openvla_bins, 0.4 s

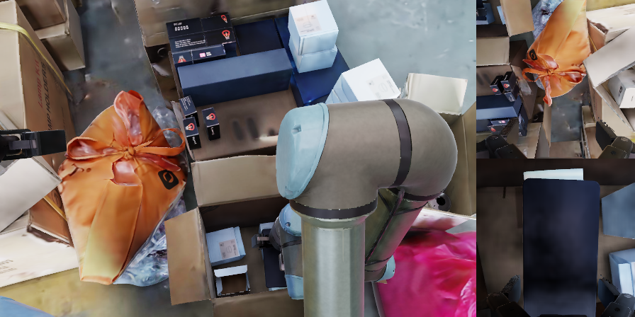R 108 245 1092, -7 39 92, -100 2 -8, 88. L -289 -22 525, -3 -9 100, -100 7 -2, 88. Camera 1200, 0 -41 -91

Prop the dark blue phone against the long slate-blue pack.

128 128 128 128 128 128 139 128 128 128 128 128 128 255
